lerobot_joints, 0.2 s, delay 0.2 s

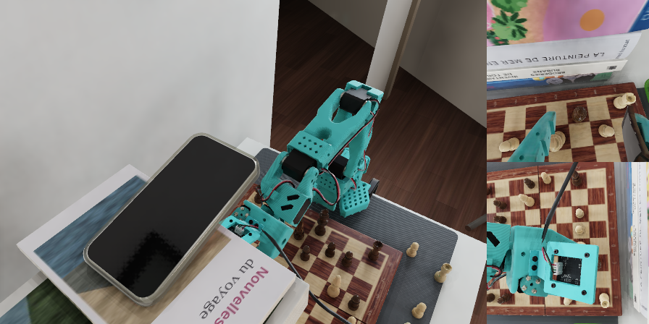R joints 5 -15 29 22 -87, 284 -35 140, 83 -6 -56, -8 -100 0, 32. Camera 467 126 577, -57 -41 -71, -58 81 0
{"j1.pos": 4.5, "j2.pos": -14.6, "j3.pos": 28.5, "j4.pos": 21.6, "j5.pos": -87.2, "grip.pos": 29}

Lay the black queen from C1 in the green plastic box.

{"j1.pos": 5.5, "j2.pos": 6.5, "j3.pos": -3.3, "j4.pos": 55.5, "j5.pos": -87.6, "grip.pos": 25}
